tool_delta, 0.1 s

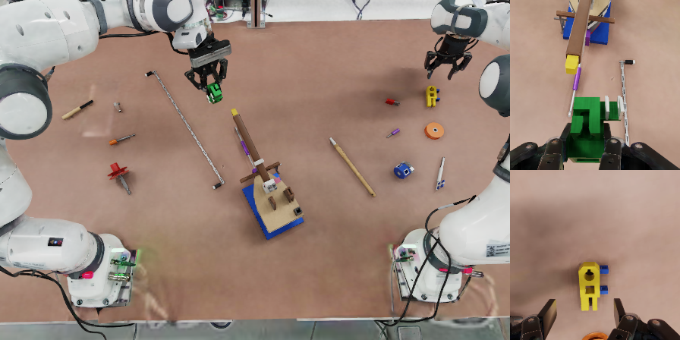R 683 947 714, 9 96 -28, 98 -14 -16, 63. L -139 815 561, 17 89 -42, -84 -9 -53, 32. Camera 1042, -1 94 34, 100 1 0

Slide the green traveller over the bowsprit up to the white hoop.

R500500500500500500499 L519479505503505509468
